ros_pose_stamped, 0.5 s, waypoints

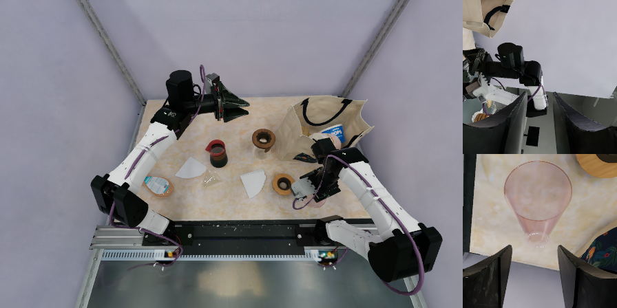R 165 -301 120, -2 2 -100, 91 41 -1, 53. L 314 0 407, 23 -97 -9, 7 -8 99, 29. Camera -106 20 854, 50 3 -87, 1 -100 -3
right_pose: {position: {x: 0.1646, y: -0.3006, z: 0.1203}, orientation: {x: -0.543, y: -0.840, z: -0.005, w: 0.013}}
right_gripper: {position: 0.0532}
left_pose: {position: {x: 0.3142, y: -0.0003, z: 0.4066}, orientation: {x: 0.731, y: 0.104, z: 0.059, w: 0.671}}
left_gripper: {position: 0.0292}

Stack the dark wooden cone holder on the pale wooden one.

right_pose: {position: {x: 0.2678, y: -0.1407, z: 0.1719}, orientation: {x: -0.713, y: -0.695, z: -0.087, w: 0.040}}
right_gripper: {position: 0.0540}
left_gripper: {position: 0.0297}
